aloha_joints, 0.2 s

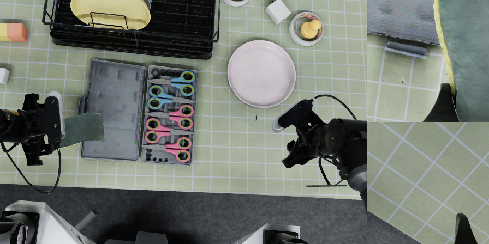R joints -1 85 -44 -2 51 -42, 237 -313 101, 0 -1 -100, 65 -76 1, 37. L joints 5 82 -35 -30 49 101, 217 237 97, 5 -34 -94, -98 -19 1, 53. Camera 144 17 864, 16 -7 -98, 8 -99 9
[0.087, 1.424, -0.614, -0.526, 0.858, 1.770, 0.53, -0.011, 1.482, -0.767, -0.039, 0.888, -0.729, 0.37]

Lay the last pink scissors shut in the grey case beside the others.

[0.087, 1.424, -0.614, -0.525, 0.858, 1.770, 0.13, -0.016, 1.474, -0.768, -0.027, 0.897, -0.730, 0.37]
